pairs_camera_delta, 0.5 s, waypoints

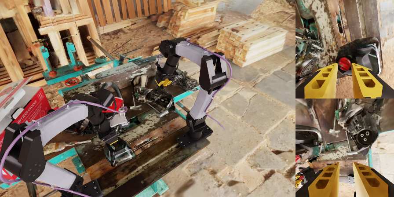R 76 -79 1067, -30 70 64, 89 -4 46, 25. L -149 166 854, 30 64 71, 39 59 -70, 26. Camera 837, 0 -75 -66

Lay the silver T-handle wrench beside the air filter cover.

R: position x=-13 y=+53 z=+46 rotation rx=+11.6 ry=+0.7 rz=-11.2 grip=-1 | L: position x=+47 y=+8 z=+53 rotation rx=+1.1 ry=+0.4 rz=-0.7 grip=-26
